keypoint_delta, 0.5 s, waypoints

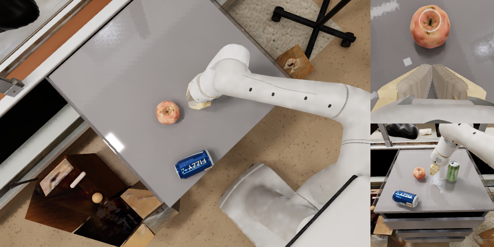R 20 940 153, -36 92 -13, -37 -1 93, 0. Camera 1001, 0 100 8, 100 0 0

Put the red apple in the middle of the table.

R421466462554512434515513600
